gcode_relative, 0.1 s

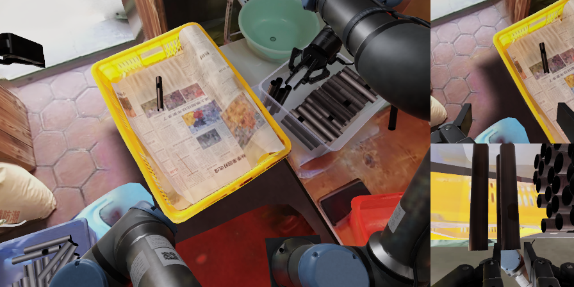R 510 -277 146, -59 65 -48, -74 -67 0, 26. L 367 309 425, 48 2 -87, 0 -100 -2, 88. Camera 69 4 760, 38 -5 -92, -6 -100 3

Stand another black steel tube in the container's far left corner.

T1 G91 G1 X-3.7 Y-14.0 Z16.3 A-1.3 B-2.4 C0.1 S26.6
